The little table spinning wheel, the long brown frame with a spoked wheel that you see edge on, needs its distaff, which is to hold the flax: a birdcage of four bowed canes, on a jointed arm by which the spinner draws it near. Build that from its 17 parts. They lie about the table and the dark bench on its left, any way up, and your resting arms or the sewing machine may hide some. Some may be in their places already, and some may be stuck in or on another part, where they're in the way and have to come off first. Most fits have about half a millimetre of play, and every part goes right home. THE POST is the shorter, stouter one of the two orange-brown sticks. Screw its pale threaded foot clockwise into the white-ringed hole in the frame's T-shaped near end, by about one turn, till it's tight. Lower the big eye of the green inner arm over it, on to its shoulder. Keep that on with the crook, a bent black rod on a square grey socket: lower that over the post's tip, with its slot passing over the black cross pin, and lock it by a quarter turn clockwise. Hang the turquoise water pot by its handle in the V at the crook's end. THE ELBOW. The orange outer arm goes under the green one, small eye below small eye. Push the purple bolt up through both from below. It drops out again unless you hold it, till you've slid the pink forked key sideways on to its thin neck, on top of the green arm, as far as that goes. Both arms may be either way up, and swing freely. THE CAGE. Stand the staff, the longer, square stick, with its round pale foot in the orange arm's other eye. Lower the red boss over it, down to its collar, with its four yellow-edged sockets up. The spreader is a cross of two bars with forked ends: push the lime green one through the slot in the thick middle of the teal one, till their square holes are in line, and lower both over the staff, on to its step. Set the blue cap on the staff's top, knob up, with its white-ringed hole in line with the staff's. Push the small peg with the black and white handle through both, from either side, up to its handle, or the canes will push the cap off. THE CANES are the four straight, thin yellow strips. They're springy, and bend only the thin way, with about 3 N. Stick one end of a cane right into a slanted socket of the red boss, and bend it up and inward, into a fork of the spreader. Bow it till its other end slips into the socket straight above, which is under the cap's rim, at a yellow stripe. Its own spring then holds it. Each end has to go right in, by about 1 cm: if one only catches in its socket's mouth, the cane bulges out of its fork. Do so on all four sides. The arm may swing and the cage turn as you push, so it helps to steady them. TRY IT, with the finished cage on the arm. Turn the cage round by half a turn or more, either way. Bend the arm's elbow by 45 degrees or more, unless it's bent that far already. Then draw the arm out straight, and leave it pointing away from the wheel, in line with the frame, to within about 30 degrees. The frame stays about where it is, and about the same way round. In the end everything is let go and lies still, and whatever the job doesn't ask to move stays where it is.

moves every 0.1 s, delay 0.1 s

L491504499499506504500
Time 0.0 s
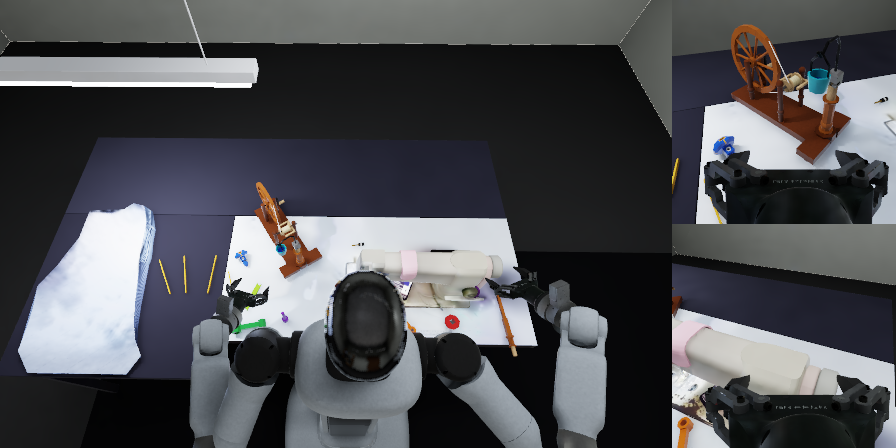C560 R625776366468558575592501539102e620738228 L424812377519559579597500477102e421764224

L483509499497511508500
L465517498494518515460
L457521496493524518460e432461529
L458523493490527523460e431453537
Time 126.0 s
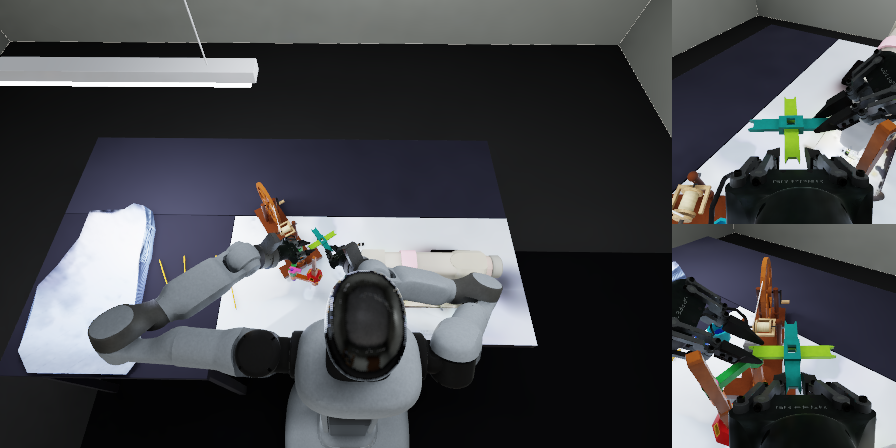C560 R490794396455563563581499558018e607777346 L476796403558565548561504421031e366724300

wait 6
L493494496500500501500
L486489493500501501500
Re507482512 L479483491501504502510
Re509475516 L475480489501505504510
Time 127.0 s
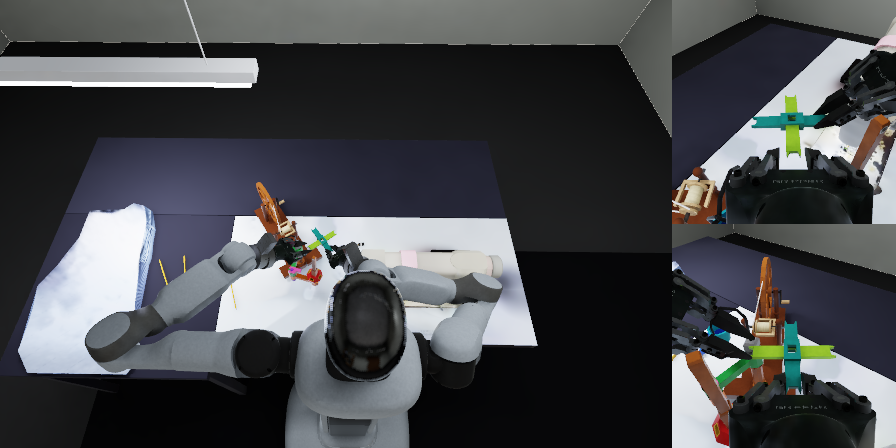C560 R489794396455563563581500558018e607777347 L473793400559566547559504420032e366725296

R502489498501498499490 L470485498502509507507
R500480493500496500490 L470492504503515510500
R499461490501493501490e512462519 L467497511503516512500
R499450487502491501490e515451522 L467498513503517513500
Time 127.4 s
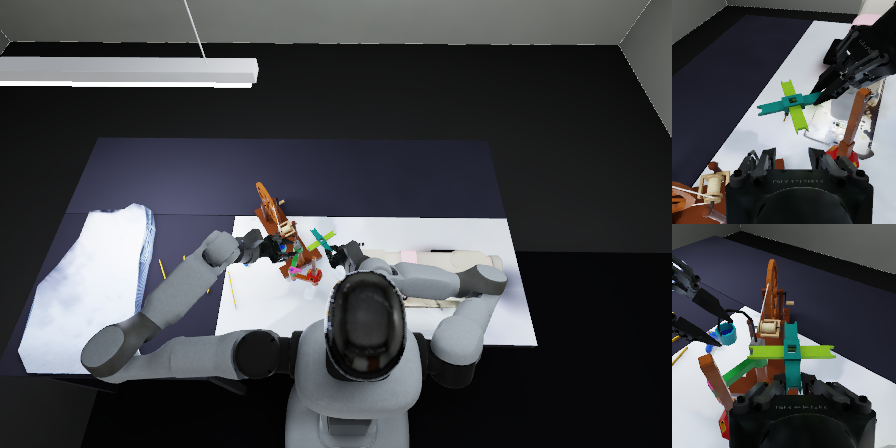C560 R489788393452565559577500563018e610767352 L461789398557573536540514409040e366726292

R499440486503489500490 L468498513503517512500
R499439483502488500490 L469498513502517512500
R499448482502487501490 L465500513503519514500
R499461479502485501490e532426496 L462500515504522515500
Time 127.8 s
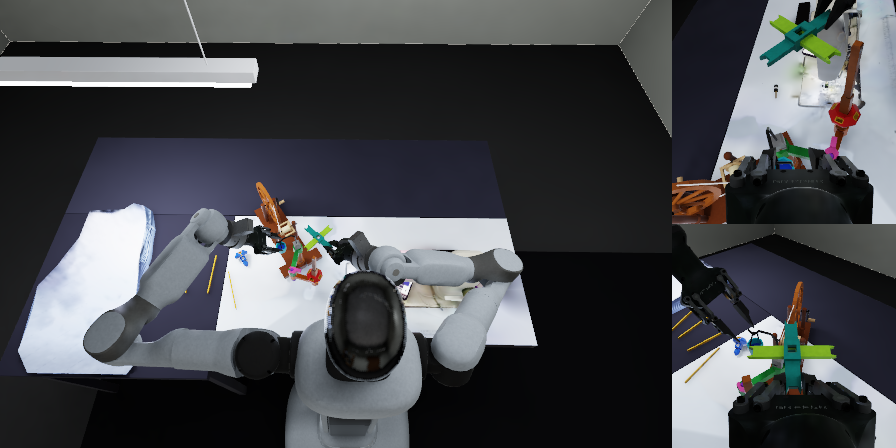C560 R489768387442563552567500574018e615752357 L451790400552582525514521403040e366724300

R501485478502485499490e534433487 L457511516503524517500
R503501480502486499490 L455522517503525518500
R502512481501489499490 L459539514503523517500
R503515484500491499490e515482486 L462552511502520515500
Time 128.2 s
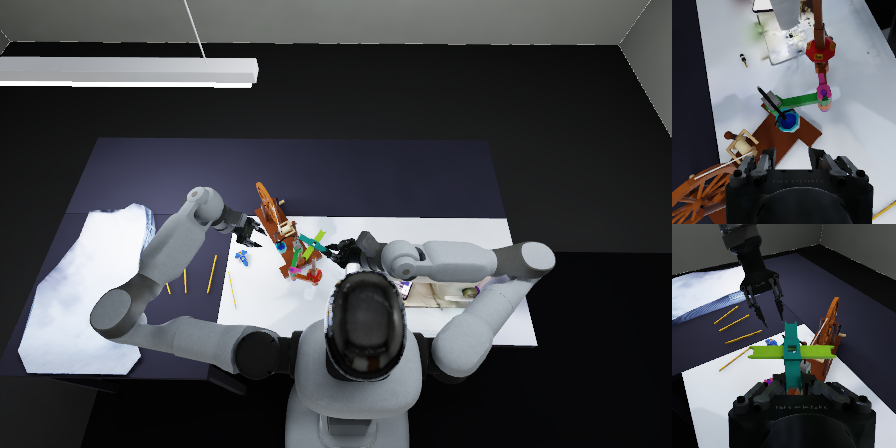C560 R488762378432561540549498587018e626733354 L435796404537592513473524407040e368721312

R501513487499493499490e511482490 L465557508501520514500
R502508493500496500490 L465556509502520514500
R500502497 L467554509502519514500
Re503477497 L468554508501519514500
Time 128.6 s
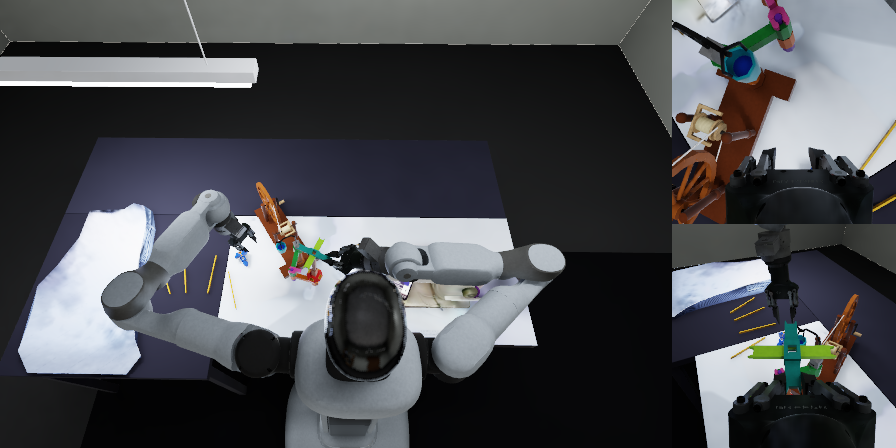C560 R488767374429562533540496592018e629728350 L418822408518598508439517422040e371720322

Re503471498 L472548507501517512500
R502499501 L474543505501515510500
L478534504501512508500e508497516
Re501476497 L483529503501510507500e508495516
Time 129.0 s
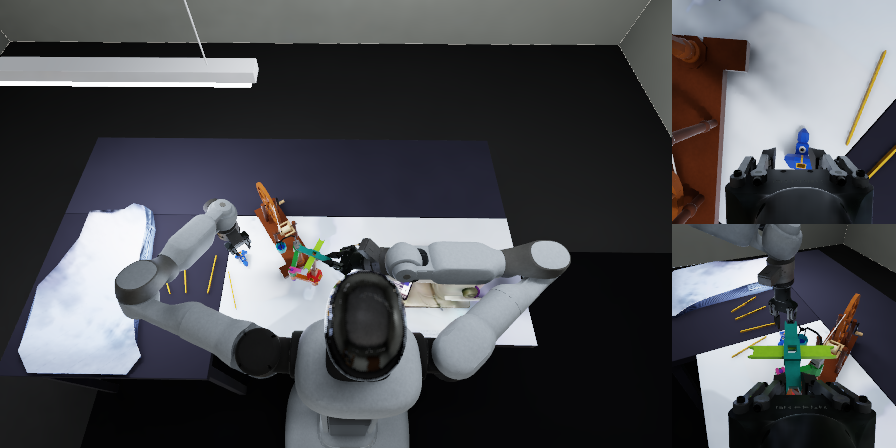C560 R488767374429562533540496592018e630723350 L409838410505600507423509437040e373722329

Re500470498 L486519504501507506500
R502500501 L490514501500505504500
L495507501500503502500
Re500487499 L499503499
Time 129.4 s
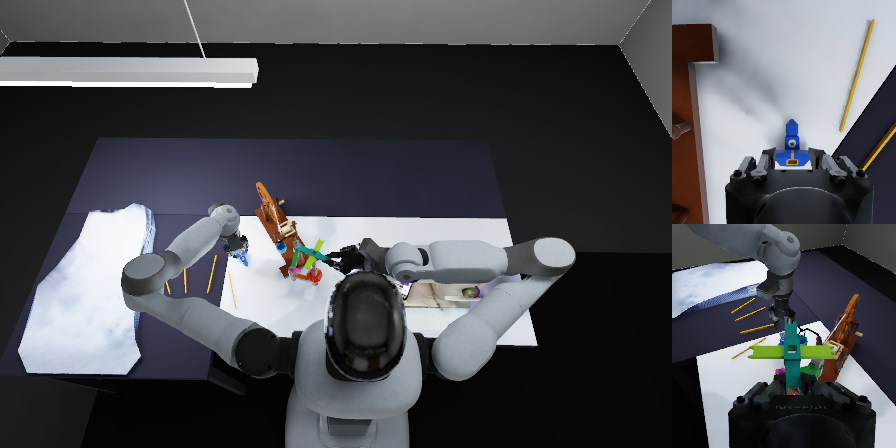C560 R488767373429562533540497592018e630717349 L404846411499600508417503445040e375721333

Re500487499
hold
hold
hold
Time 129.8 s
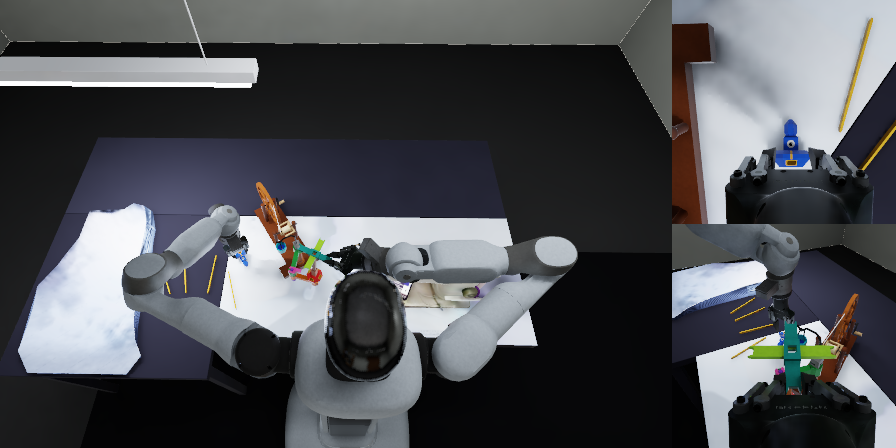C560 R489767374429562533540497591018e630716349 L404846411499600508416503445040e375721333

hold
hold
hold
hold
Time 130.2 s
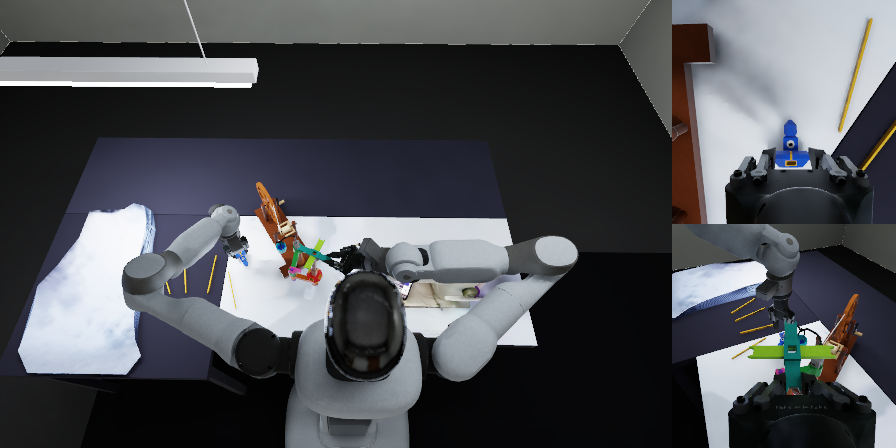C560 R488767374429562533540497591018e630715349 L404846410499600508416503445040e375721333

hold
R499501499500501500490
R497501498500502499490
R498507498e493487506
R498511500e495488503
R501512501
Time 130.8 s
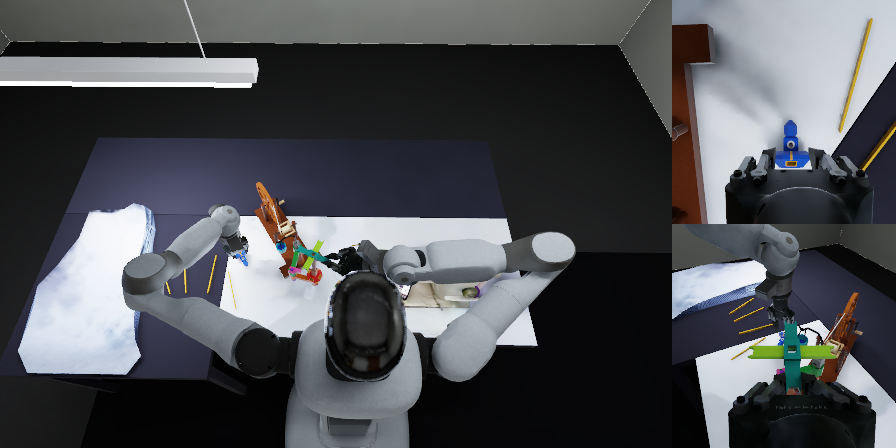C560 R487769373430562535542497591018e628713351 L404846410499600508416503445040e375721333

R501508501
R500506501
R500507501e497491501
R500505501e498490501
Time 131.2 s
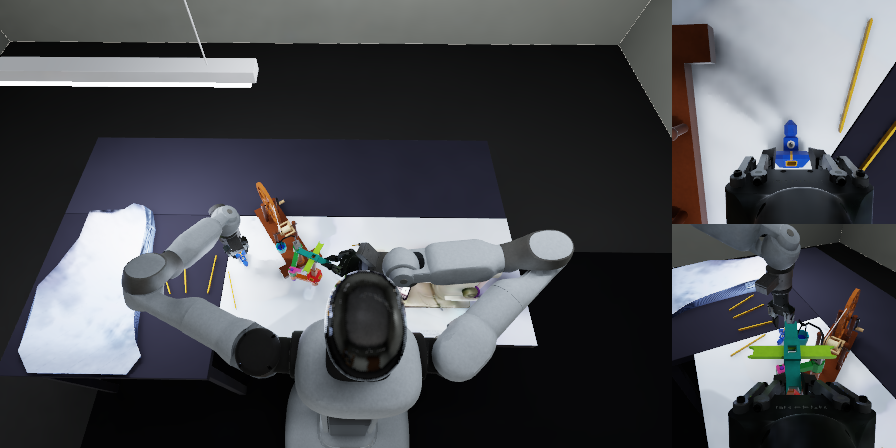C560 R487771373430562534542497591018e627712351 L404846410499600508416503445040e375721333

R501502502
R501500503
R501500503
R501500503
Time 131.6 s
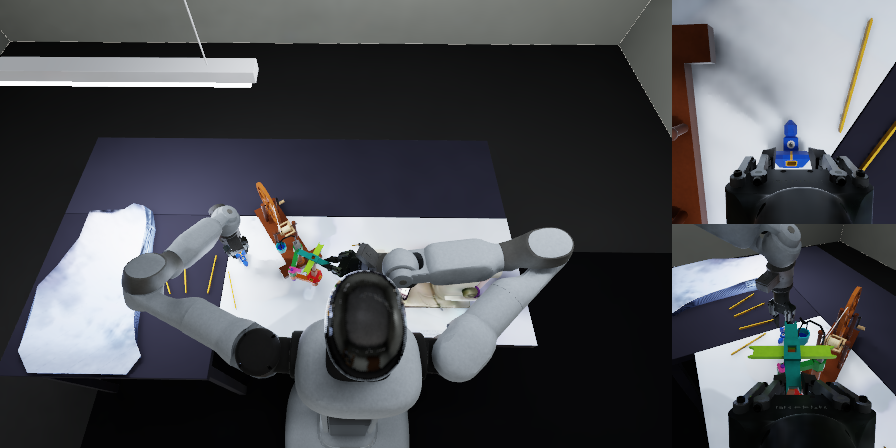C560 R487772372430562534542497591018e627710352 L404846410499600508416503445040e375721333

R501500502
R500500502
R500500501
hold
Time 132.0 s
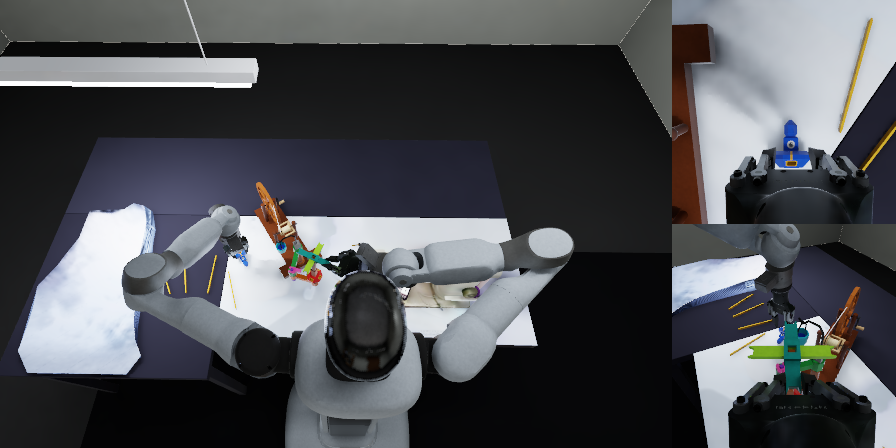C560 R487772373430562534542497591018e627710352 L404846410499600508416503445040e375721333

hold
R500501500
R500503500
R500505500
R500506499
R500503499e498493501
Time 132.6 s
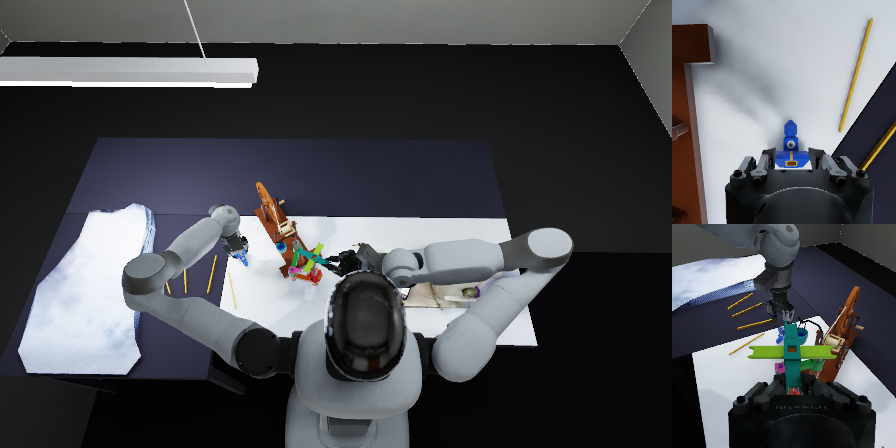C560 R488774373430562535542497591018e627710352 L404846410499600508416503445040e375721333

R499501500e498492501
R499500499
hold
hold
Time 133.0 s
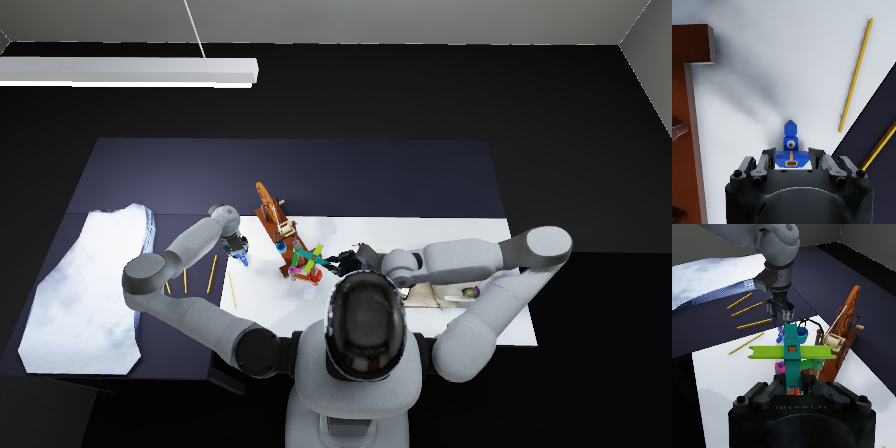C560 R487774373430562535542497591018e626709352 L404846410499600508416503445040e375721333

hold
R500508500
R500516500
R500522500
R499522500
R499522500
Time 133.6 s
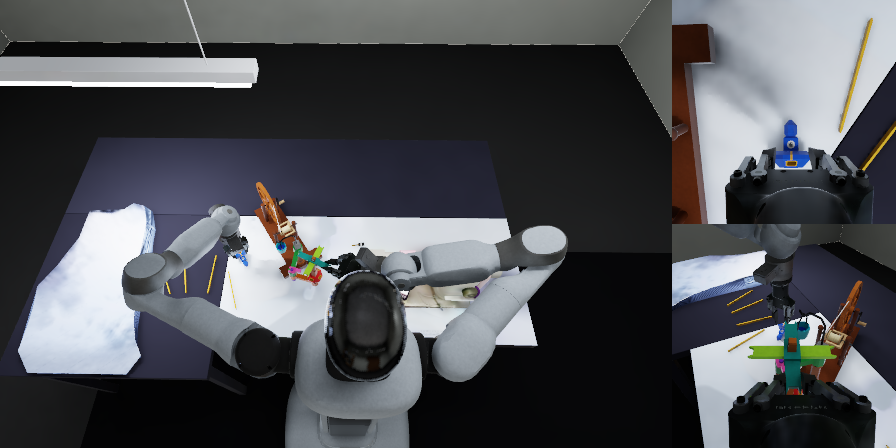C560 R487779373430562535542497591018e625712354 L404846410499600508416503445040e375721333

R500522500
R500522500
R500521501
R500521501
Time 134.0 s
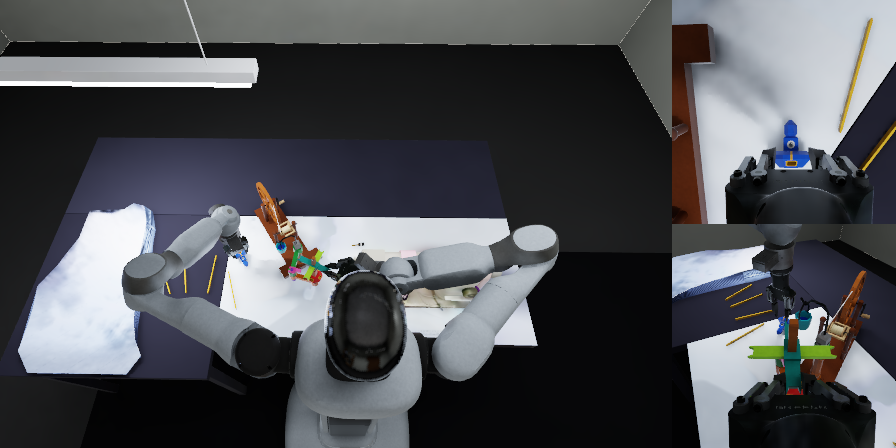C560 R487788373430562535542497591018e624717356 L404846410499600508416503445040e375721333

R500522501e499520502
R500516500e500517501
R500509500
R500503502
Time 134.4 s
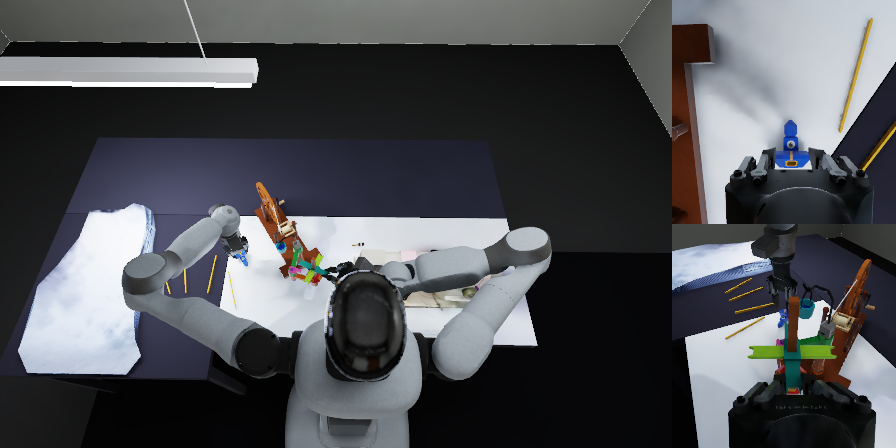C560 R487794373430562534542497591018e623722357 L404846410499600508416503445040e375721333

R500504501
R500503501
hold
hold
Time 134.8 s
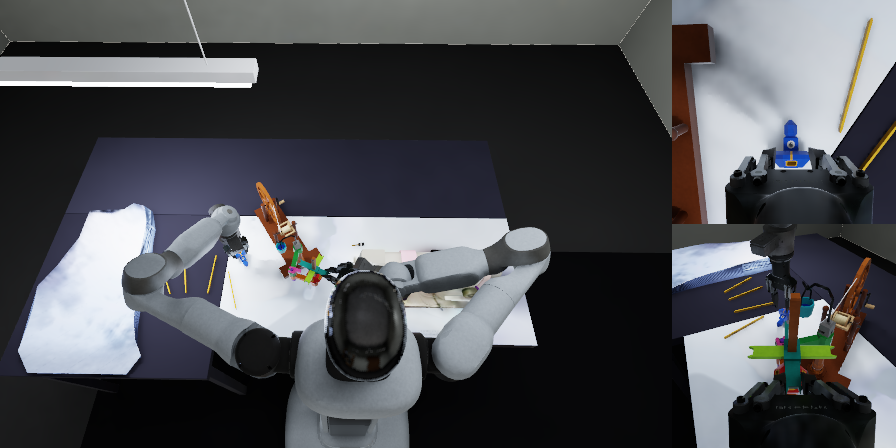C560 R487795373430562534542497591018e623722357 L404846410499600508416503445040e375721333

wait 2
R500500500500500500514
R500500500500500500514
R500500500500500500512
hold
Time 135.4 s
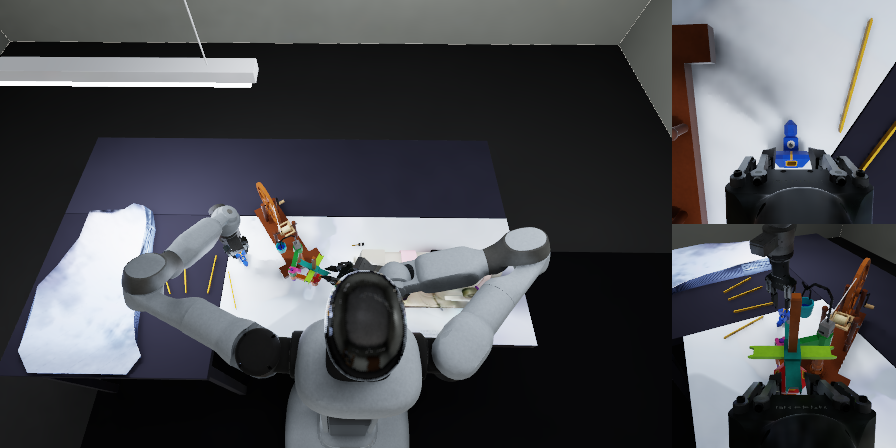C560 R487795374430562535542497591030e623722357 L404846410499600508416503445040e375721333

hold
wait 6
L501507497
L503513495
L504520491
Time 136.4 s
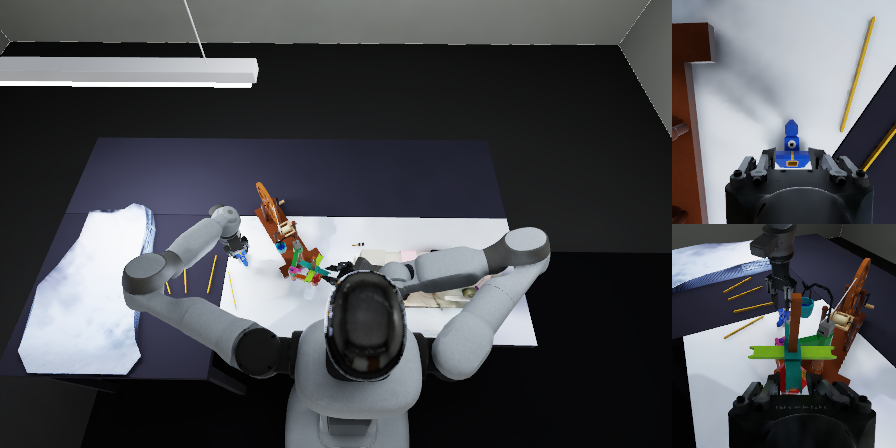C560 R487795374430562535542497591030e623722357 L404847410499600508416504445040e376721334

L505522492
L502522494e508497514
L499521498e510495516
L495514501
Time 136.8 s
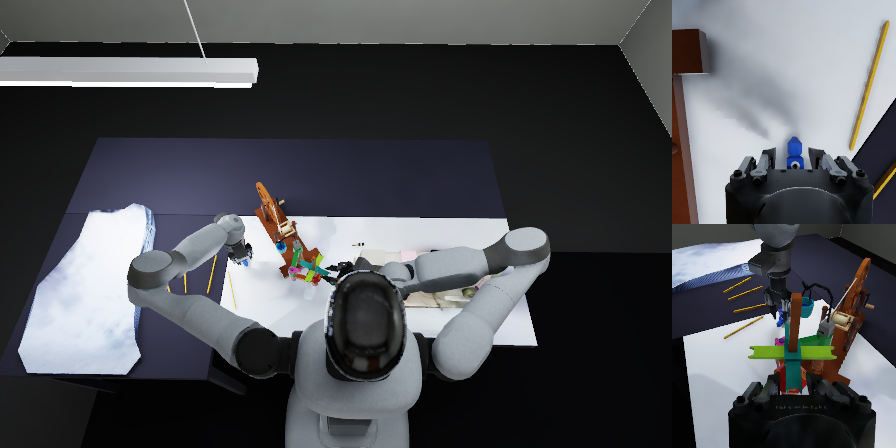C560 R487795374430562535542497591030e623722357 L407857408499600508416504446040e377722337

L496510500
L497505500499499500460
L498502500499499500460
L498500500500499500470
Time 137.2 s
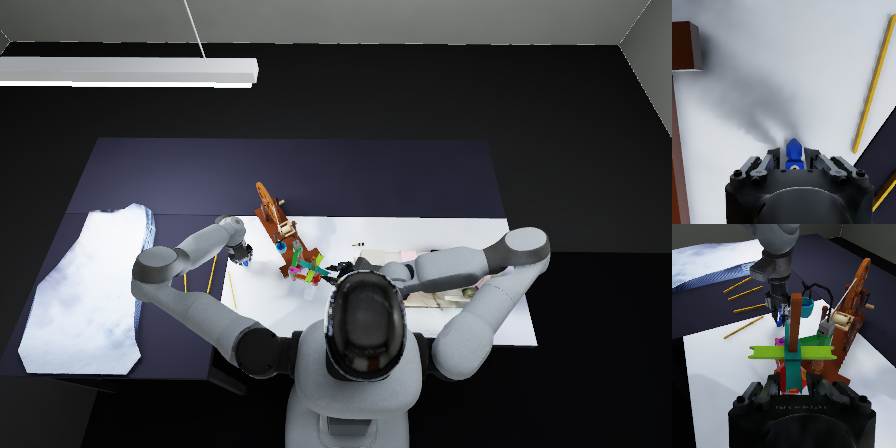C560 R487795374430562535542497591030e623722357 L406859408499600508416504445024e379722340

L498500499500500500482
L498500499500500500482
L499501499500500500482e502497503
Le502497503
hold
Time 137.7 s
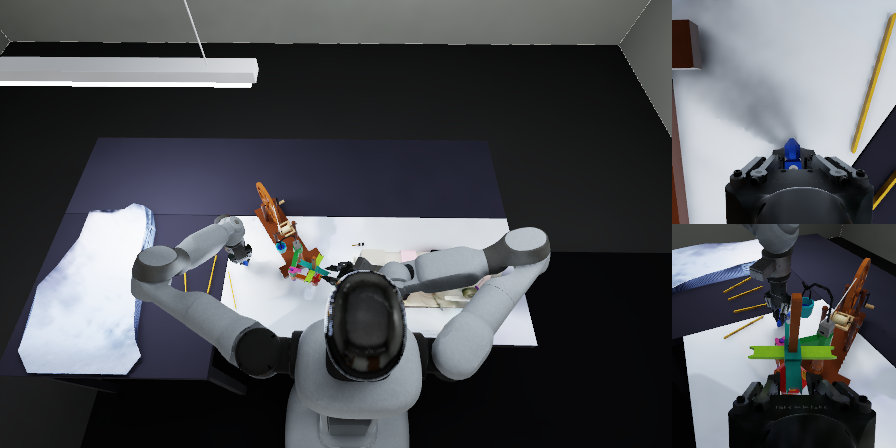C560 R487795374430562535542497591030e623722357 L406859408499600508416504445019e379721340

hold
hold
R508494499 L500491499
R517488498500499499500 L501481499500499499490
R526482501499497497490 L506465499500498496490
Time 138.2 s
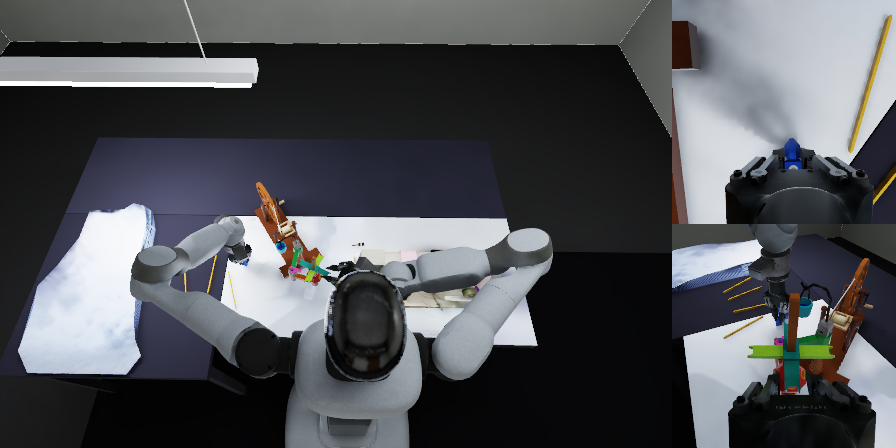C560 R488794373430563534542497591030e625721355 L405857408499600507417503445019e378720338

R531480505499496496490 L509456499500497494490
R532484524500493494492 L516445498501495489490
R531491536499491491500 L521440495501493485490
R532496552499491489500 L523437495502491483490
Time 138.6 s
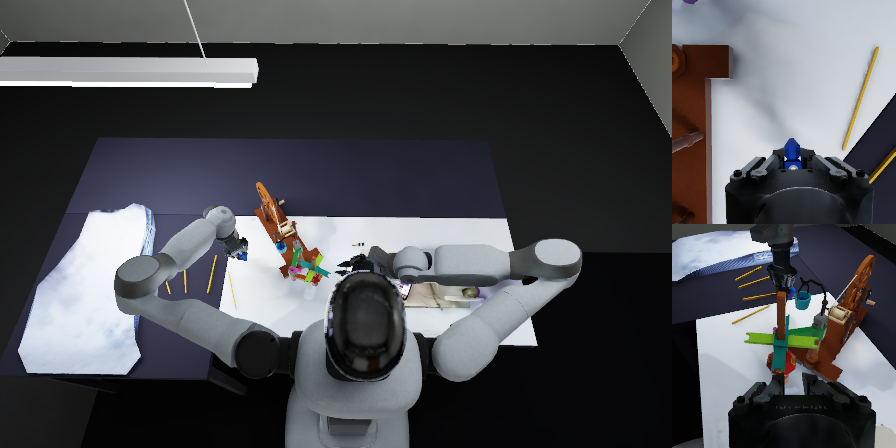C560 R499789377432569525531497595021e633713345 L409839406510599507422512439019e373717328

R531497554499490489500 L524437494502491483490
R530499554499491489500 L525436494502491482490
R529500551499491490500 L525436494502491482490
R528502549499490489500e474471520 L524436494502491482490
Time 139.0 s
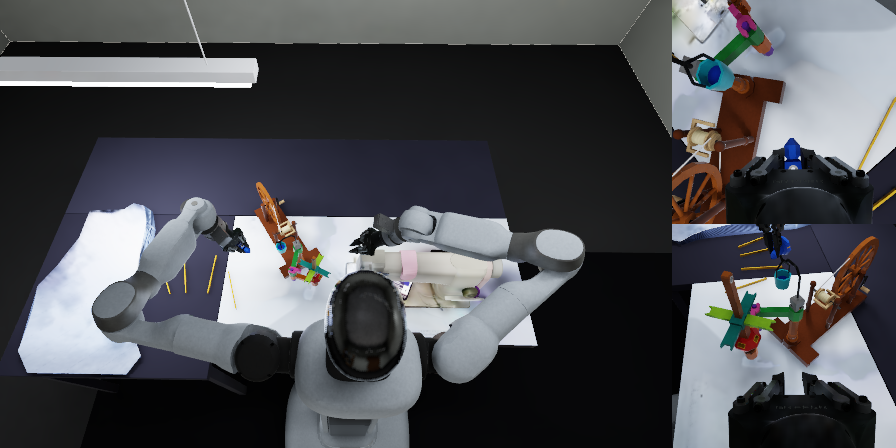C560 R510788395440579512515496599021e629704347 L419813403533594512437531429019e368719311

R529503551499490489500e468471523 L523436494502490483490
R529518551499490489500 L523436494502490483490
R529535549499491489500 L524436493502491482490
R523554536498493492500 L523436492502491482490
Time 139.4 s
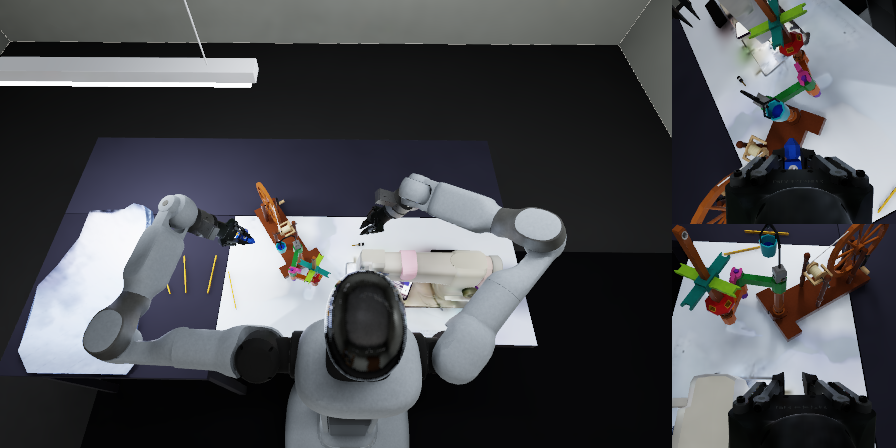C560 R520793414451587502497496600021e617697356 L429786401553582520458546422019e366725298

R516563526498495494500 L522436492502490483490
R514569518498496495500e483543524 L523436492502490482490
R512567517498496495500e484548521 L524436492502490482490
R509559516498497497500 L526438490502489480490
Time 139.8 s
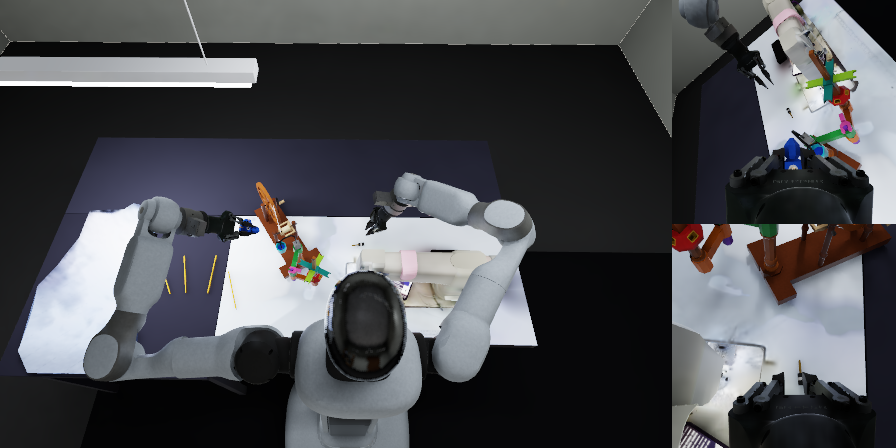C560 R526817424459591497488498599021e607708367 L438760398569566531484555418019e367733289

R508553515499497497500 L530439489502488478490
R509543512499498497500 L534464486502486474490
R508537509499498497500 L538486484503485472490
R505526508e491523504 L541509480501484470490
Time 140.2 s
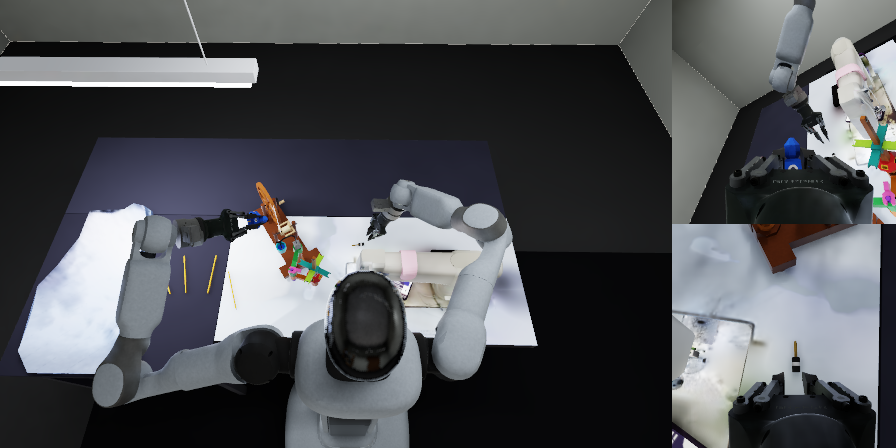C560 R529837429463593494483500599021e600721373 L448739396579538549521557421019e372745276

R504519505e495519502 L544516479501485470490
R501508503 L545520478501485469490
R500502501 L545519479501485469490
L543516479501486471490
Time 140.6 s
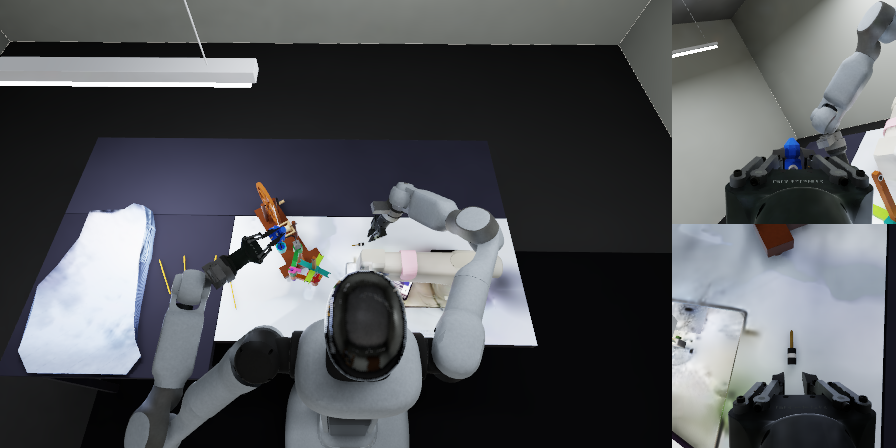C560 R530843431464593493483500599021e597727374 L460745391572502569562541434019e390762249

L540513481501487472490e567524453
L533510484501489476490e563521464
L527507488501490479490
L521506491501492483490
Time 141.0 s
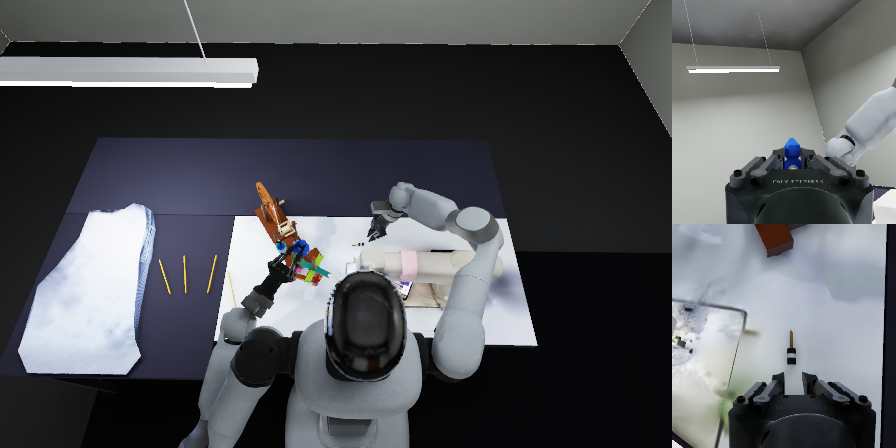C560 R530843431464593494483500599021e597727374 L472752385554478581584517449019e416770231

L517506493501493485490
L511506496500495489490e510499495
L508505497500496492490e495496499
L506502497500499497490
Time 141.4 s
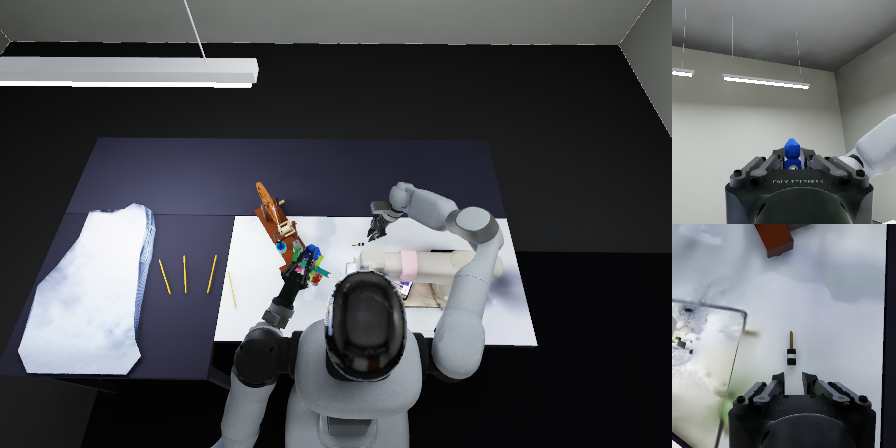C560 R530843431464593494483500599021e597727374 L477754382541468586590502457019e428772226

L503501499
hold
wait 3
L500500499502499501490
L499501498503498503490
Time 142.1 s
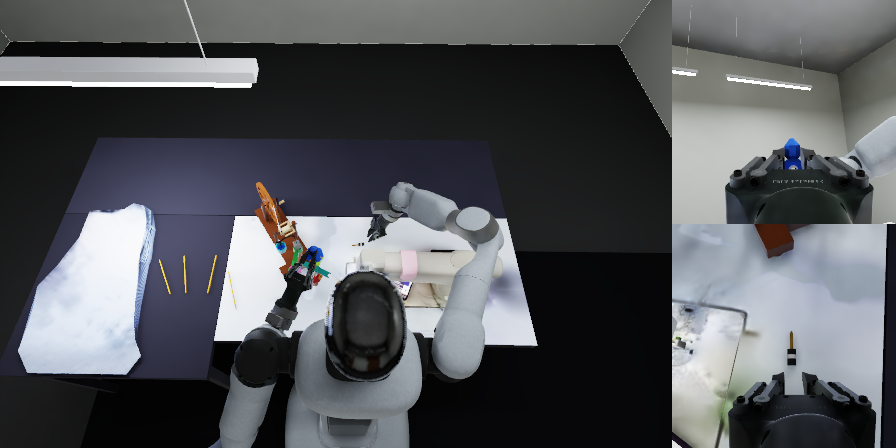C560 R530843431464593493483500599021e597727374 L478755382540468586591501458019e426771226

L498503499e489497503
L498504500e483496505
L501506499
L500507500
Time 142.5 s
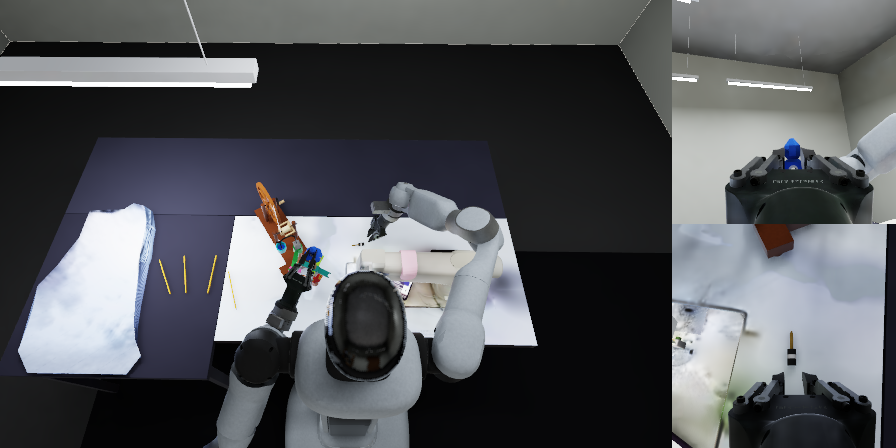C560 R530843431464593493483500599021e597727374 L478755381539467586591504460019e424770227

L500507500
L500507500
L500505500e493500503
L500502500e493499503
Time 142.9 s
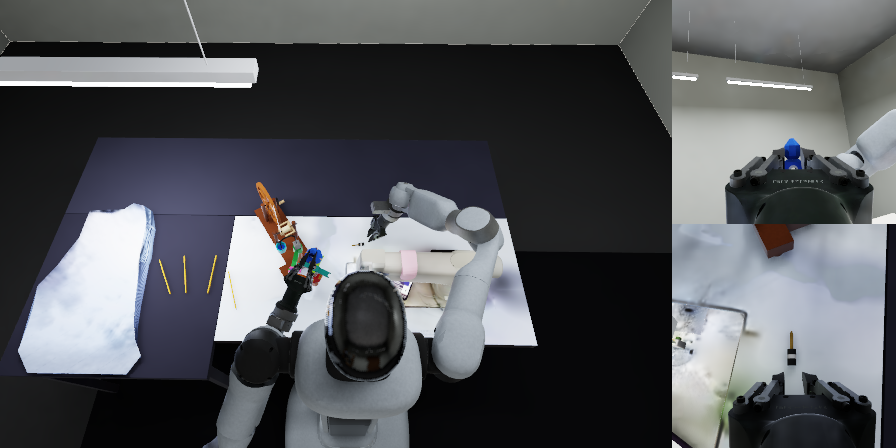C560 R530843431464593493483500599021e597727374 L478758381539467586591504460019e423770227

hold
hold
hold
L500507500
L500514501
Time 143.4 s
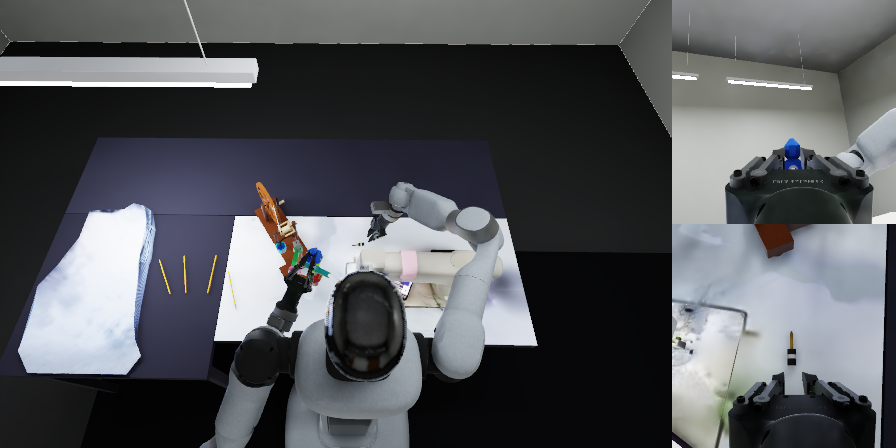C560 R530843431464593493483500599021e597727374 L478758381539467586591504459019e422771228

L499520501
L499520501
L499514501
L500508500
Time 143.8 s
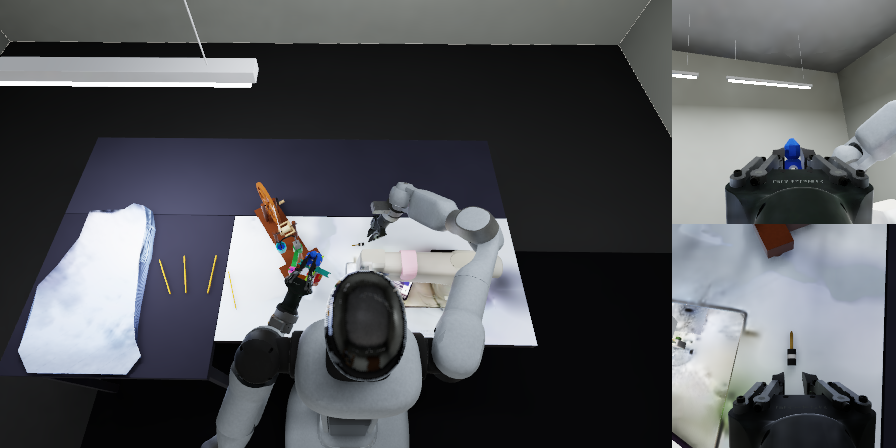C560 R530843431464593493483500599021e597727374 L477765382539467586591504460019e422772229

L500504500
L500504500e496500502
L500502500e496500502
hold
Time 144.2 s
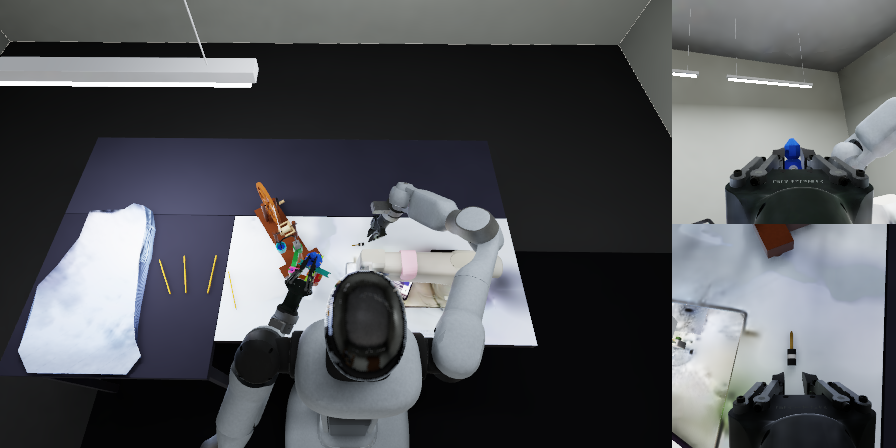C560 R530843431464593493483500599021e597727374 L477766382539467586591504459019e422772229

hold
hold
R494507499500500499500
R487515498
R484522498
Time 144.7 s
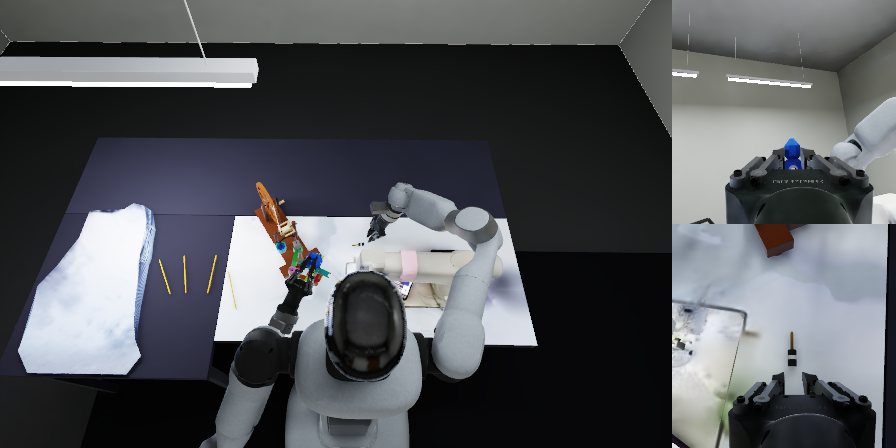C560 R528844431465593493483501599021e596728374 L477766382539467586591504459019e422772229

R487525499
R492520501
R494515501e497515499
R498507503502500500479e501510498
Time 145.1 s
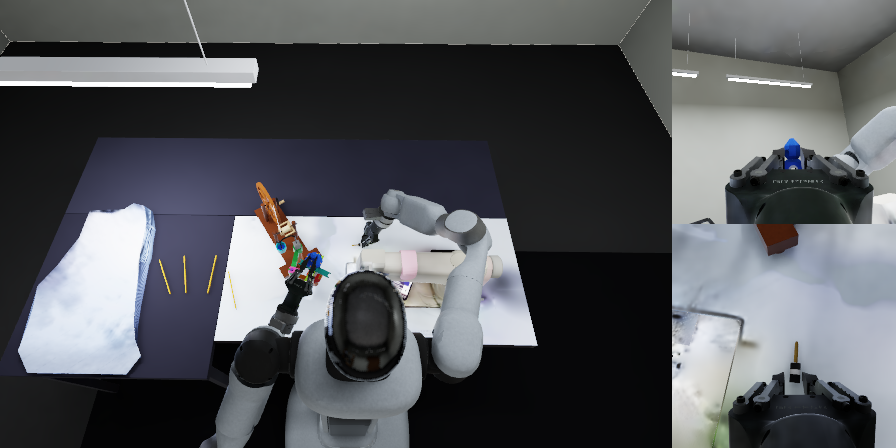C560 R524853430465593493483501598021e592733375 L477766382539467586591504459019e422772230

R499502501501501500479
R501501500500500500488
R501501500500500500489
R501501501500500500489
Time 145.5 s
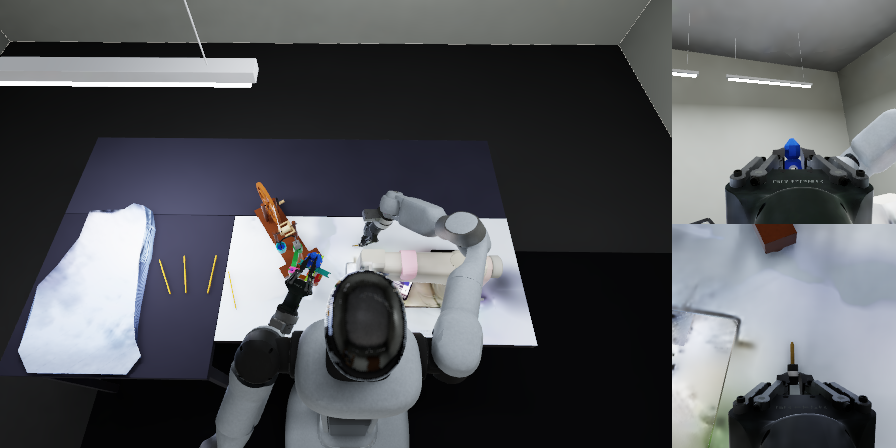C560 R523854430465593494483500599012e592735375 L477766382539467586591504459019e422772230

R501500501500500500489
R501501501
hold
hold
hold
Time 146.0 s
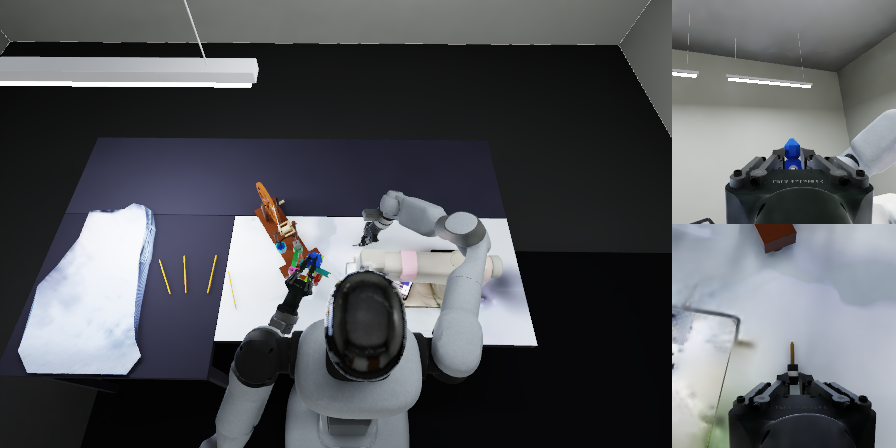C560 R523854430465593494483500599012e592735375 L477766382539467586591504459019e422772230

R499491499 L500501500
R498482499500499500490
R495465498501497500490
R492455497501497501490
R486445492502494502490e517475494
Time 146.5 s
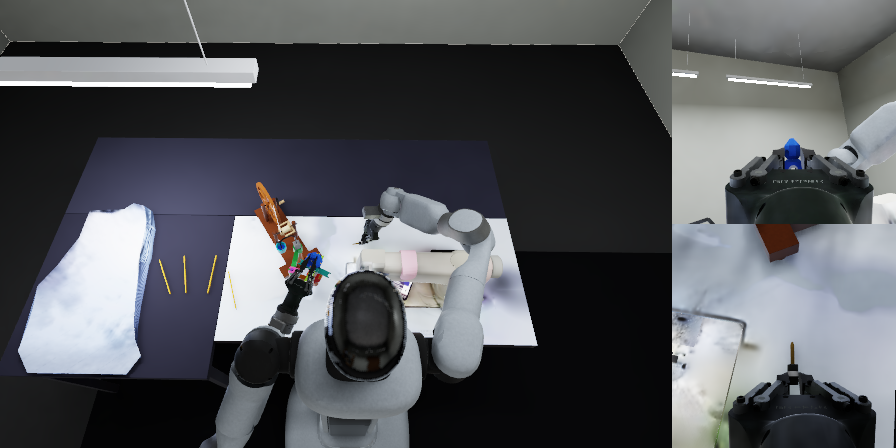C560 R523846429466594493481500598012e594730375 L477766382539467586591504459019e422772230

R483441487502491502490e517476493
R478437484502489503490
R479436485503488502490
R481436485503488502490
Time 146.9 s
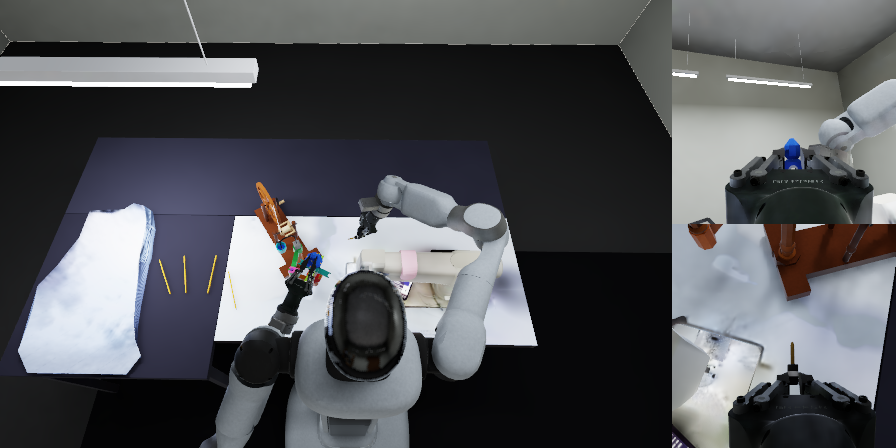C560 R516821423465593491467497594012e600718372 L477766382539467586591504459019e422772230

R481435484503487502490e509477493
R481435483503487502490e508481493
R479435483503488503490
R479437483504487503490
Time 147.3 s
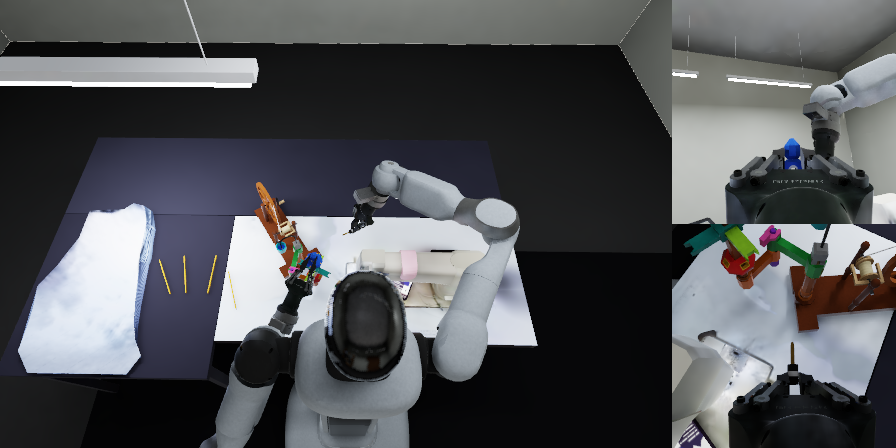C560 R511799418465593488453494588012e602710370 L477766382539467586591504459019e422772230

R478438481504485503490
R471450473505480503490
R464460467506476503490
R464479463505475503490
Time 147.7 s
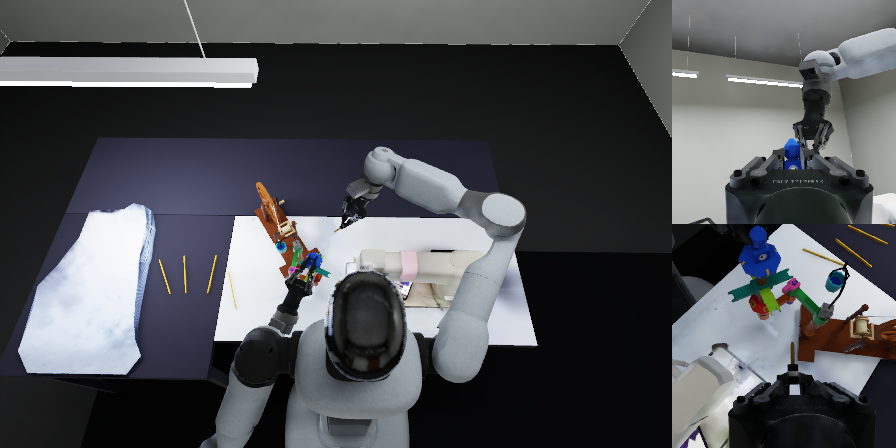C560 R501778409464592485434487574012e600701369 L477766382539467586591504459019e422772230

R466489465505476504490
R472497470505480504490
R475498475505483504490
R483499481503487503490
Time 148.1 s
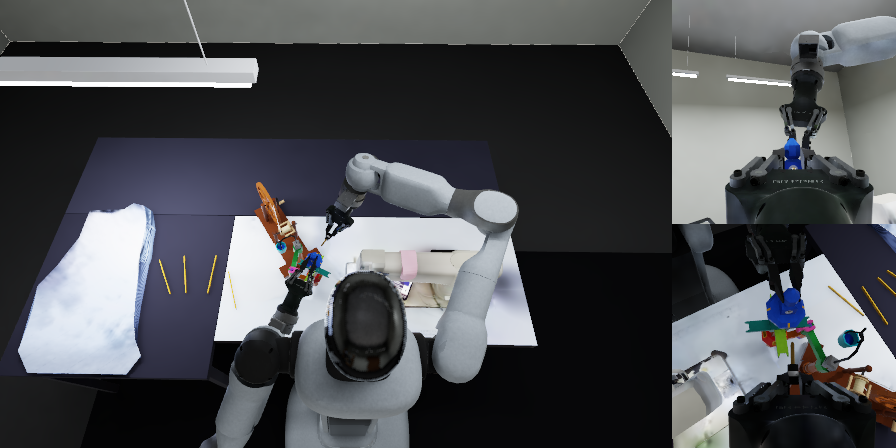C560 R488774396464591480415477548012e594698371 L477766382539467586591504459019e422772230

R487498486502491502490
R493498493501496501490
R496498496
R499499498
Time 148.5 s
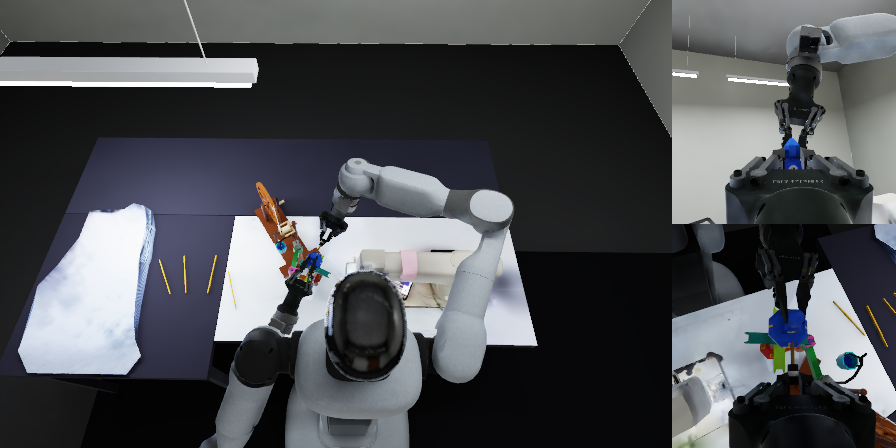C560 R486774392465591479412475541012e592699372 L477766382539467586591504459019e422772230

R499499498
R499499498
hold
hold
